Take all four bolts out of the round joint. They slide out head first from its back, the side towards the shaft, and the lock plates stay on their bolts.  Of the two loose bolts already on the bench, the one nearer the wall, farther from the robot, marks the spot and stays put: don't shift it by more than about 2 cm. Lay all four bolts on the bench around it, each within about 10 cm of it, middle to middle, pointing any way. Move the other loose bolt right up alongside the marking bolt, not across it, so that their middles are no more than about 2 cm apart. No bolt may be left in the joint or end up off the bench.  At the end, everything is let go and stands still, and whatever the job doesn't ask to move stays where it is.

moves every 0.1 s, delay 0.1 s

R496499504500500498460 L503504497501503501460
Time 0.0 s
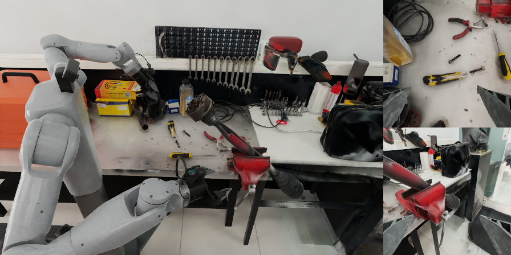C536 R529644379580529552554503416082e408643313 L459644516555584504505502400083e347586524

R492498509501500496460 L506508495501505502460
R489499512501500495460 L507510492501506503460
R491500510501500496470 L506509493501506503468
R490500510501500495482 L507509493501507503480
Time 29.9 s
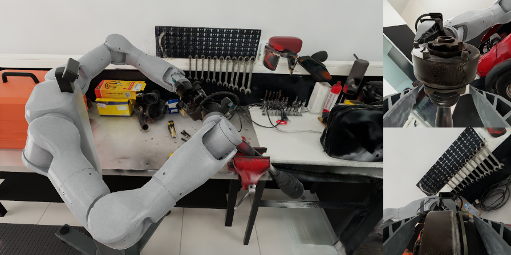C536 R518601436495509599568573497065e463615323 L512615442540498408430563468063e417586523

R504505500 L502500494
R504505500 L501500495
R503504500e500494498 L501500497500501500484
Re499494497 L500500498500501500484
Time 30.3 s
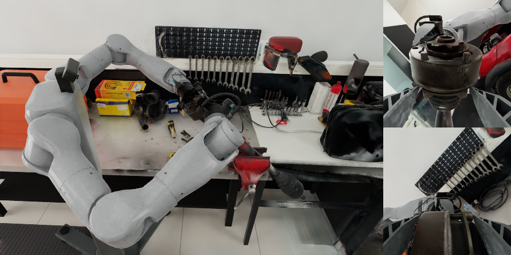C536 R520603436495509599568573497066e464615324 L513615441539498408429563468060e418586522

L500500499499500500490
R500499498 L500500500499500500493
L500499500499500500493
L500499500500500500493
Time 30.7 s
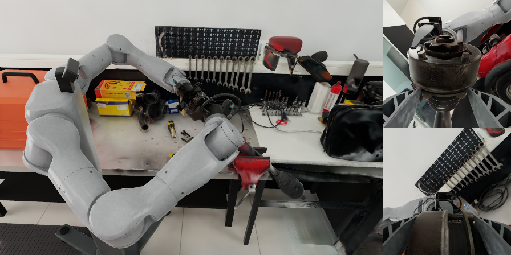C536 R520603436495509599568573497066e464614324 L512615440539498408429563469055e419586522

R500498498500501504500 L503503499
R501498496500501508500 L506506499
R501499496499501509500 L509509500
R502499496499501509500 L509510500
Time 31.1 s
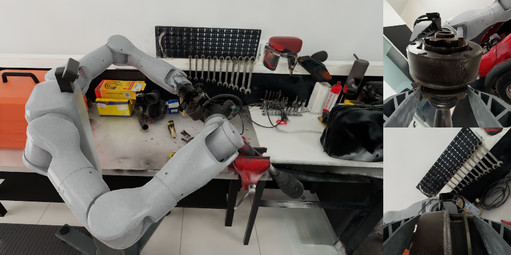C536 R520603435495509600563578496066e463613323 L514617440539498408429563469054e420587521

R501499497499501506500 L507508499
R502500497500501505500e499490496 L507507499
R501499496500500506500e499488496 L507507499
R501498496499500506500 L507507500
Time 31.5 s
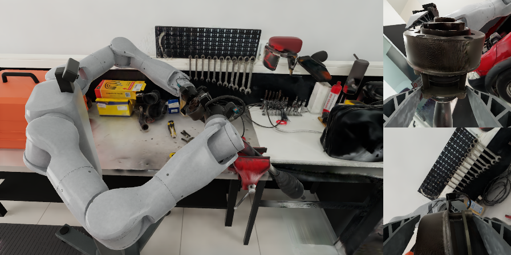C536 R520602434495508600554584496066e463612322 L517620440539498408429563469054e423588519

R502499497499501503500 L504504500
R501500498499501503500 L504504500
R501500498500501504500 L505505499
R500499498500500504500 L505506499
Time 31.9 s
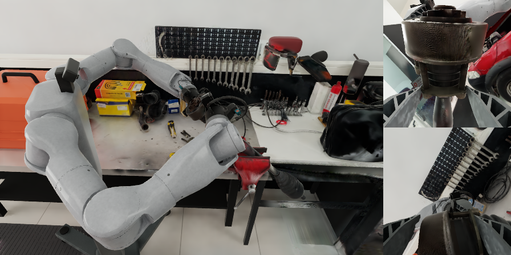C536 R521602433496509600549587494066e463609321 L519622440539498408429563469054e425590518

R500500498499500504500e500491498 L504505499
R500499498e500490498 L503503500
R501498498 L502503501
R500497499 L501503503500500500504
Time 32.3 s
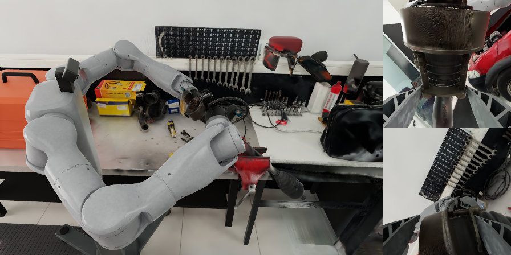C536 R521602432496510599545589493066e462607321 L520624440539498408429563468054e426591517

L501503503
L501503503500501500490
L501503503
L501503502500500500504
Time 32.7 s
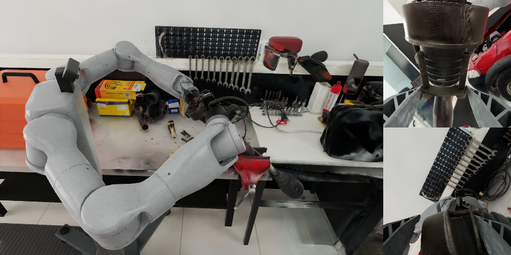C536 R521602432496509599545589494066e462607321 L521625442539498408429563469054e427592517

Re500492499 L499502502
Re500491499 L498501503
L498502505
L499502505
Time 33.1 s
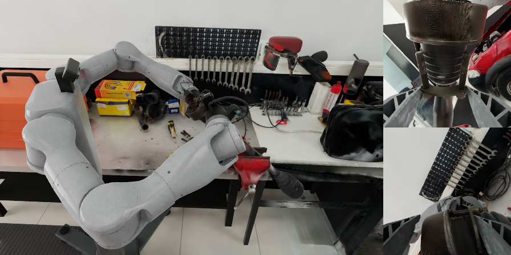C536 R521602432496510599545589493066e462605320 L521625442539498408429563469054e427592517

R500502500 L499502505e500497499
R500502500 L499502505
L499502503
hold
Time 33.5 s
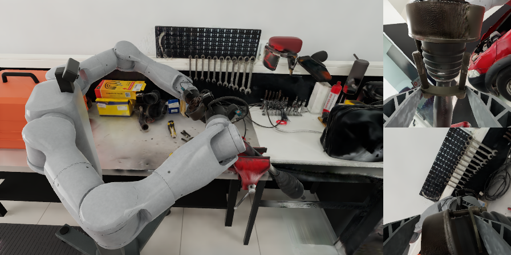C536 R521602432496509599545589494066e462605320 L520626444539498408429563468054e426591517

Re500494499
Re500494499
hold
hold
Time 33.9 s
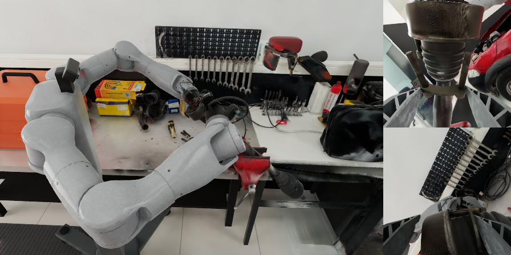C536 R521602432496509599545589494066e462604320 L520626444539498408429563469053e426591517

hold
hold
hold
hold
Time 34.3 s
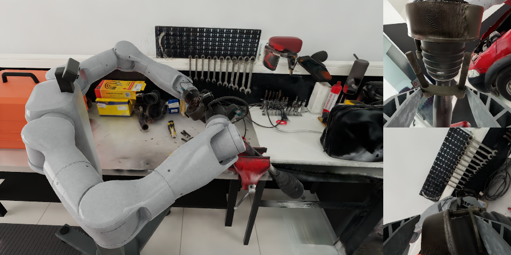C536 R521602432496509599545589494066e462604320 L520626444539498408429563469052e426591517

hold
L499506500502500501500e500499500
L497523499509501504500e502496498
L494546500519502509500e504492496
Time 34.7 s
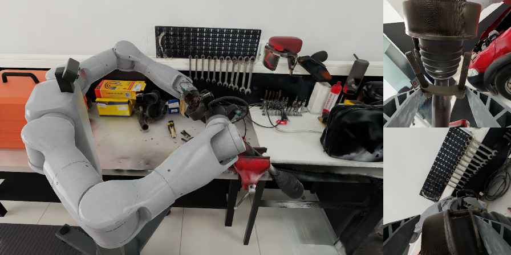C536 R521602432496509599545589494066e462604320 L520627445539499408429563470052e426591517

L489566505527503513500e506489493
L484578518534503515500e507486491
L479585537540503516500e507483490
L476581558543501517500e507480488
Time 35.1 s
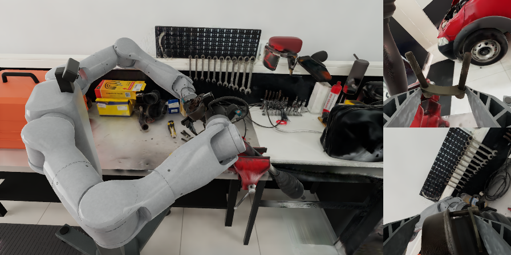C536 R521602432496509599545589494066e462603320 L515657451531547417416555500052e428586514

L474571580546498516500e506478487
L473554596547497515500e505477487
L474533604546496513500e504479487
L477513605543494511500e503480488
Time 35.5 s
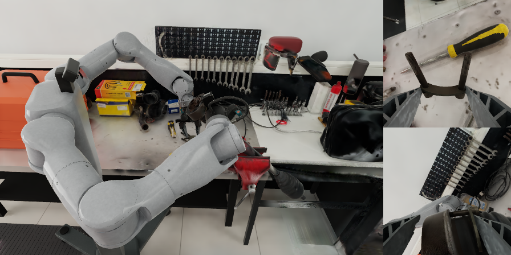C536 R521602432496509599545589494066e462603320 L504684486516593466406525525052e431578510

L480496597538493508500e502482489
L484486582531494505500e501484490
L488483561523496504500e500488492
L492487536514498502500e500493495
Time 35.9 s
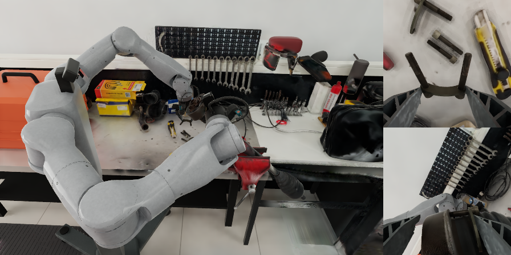C536 R521602432496509599545589494066e462603320 L497683523507598517403503523052e431572506

L498494514506499500500e500497498
L500499502
hold
hold
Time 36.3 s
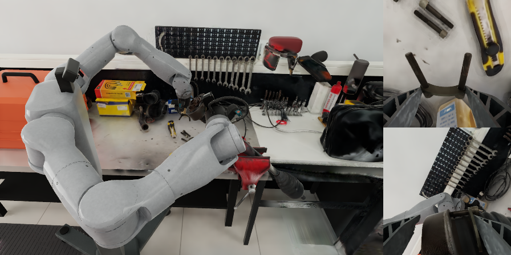C536 R521602432496509599545589494066e462603320 L495680529506596526402500522052e431570505

hold
R502502500500500504493 L500506499
R504503500500500508493 L500511499
R504505501499501508488 L500514500
R503505502499501508491 L500514500
R503506501499500508487 L500514499
